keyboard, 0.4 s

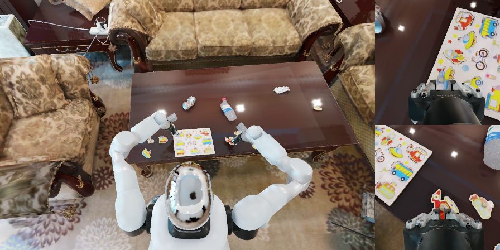R 304 1377 660, -25 92 30, 77 0 64, 11. L -81 1397 735, 35 92 17, 44 0 -90, 28. Camera 1929, -1 87 50, 100 1 0

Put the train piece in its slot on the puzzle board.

R> a91 f2 w41 q7 x11 L> a55 r26 s17 k1 e11 j2 z2
